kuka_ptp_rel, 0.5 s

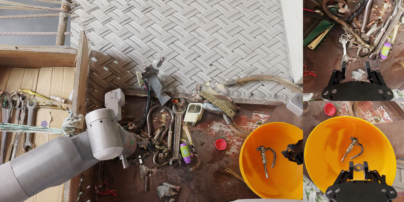R joints 61 78 -103 -105 63 36 18, 287 -301 99, 8 34 -94, 66 -72 -20, 20. L joints -26 40 63 -107 -133 17 70, 281 78 84, 2 -26 -97, 27 -93 25, 38. Camera 131 53 988, 31 0 -95, 1 -100 0

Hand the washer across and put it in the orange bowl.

R: PTP_REL {A1 -6.24, A2 -8.71, A3 4.08, A4 4.30, A5 7.18, A6 8.25, A7 -12.99}
R: GRIP(0.0)
L: PTP_REL {A1 -4.84, A2 -4.81, A3 7.88, A4 4.01, A5 1.55, A6 -6.31, A7 6.45}
L: GRIP(39.1)
